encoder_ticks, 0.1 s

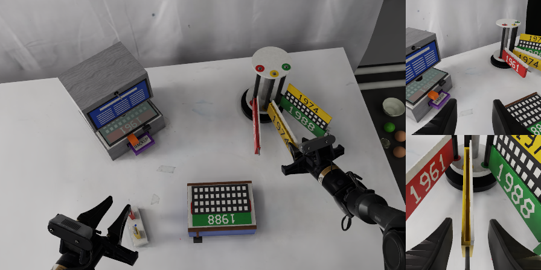R joints -5 96 -29 -35 -34 19, 390 -272 110, 85 22 -48, 25 -97 -1, 33. L joints -30 35 -31 1 18 -1, 213 163 301, 83 -48 -29, -51 -86 -3, 33. Camera 3 7 944, 47 -3 -88, -11 -99 -2
1985,3135,1714,1655,1666,2268,33,1709,2446,1696,2059,2256,2033,33

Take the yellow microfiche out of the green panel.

1898,3064,1731,1482,1667,2386,34,1709,2446,1696,2059,2256,2033,34
